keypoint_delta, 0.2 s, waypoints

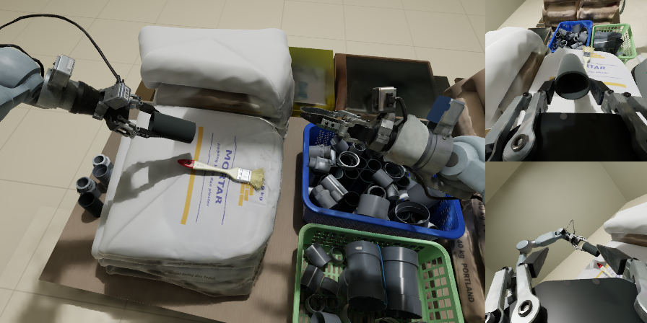R 107 392 357, -95 -9 31, 19 64 75, 92. L -203 551 458, 76 64 13, 6 13 -99, 58. Camera 1036, 0 84 54, 100 0 0

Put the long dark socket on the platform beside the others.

R500500500499497497501503503 L367497495439543565436553482
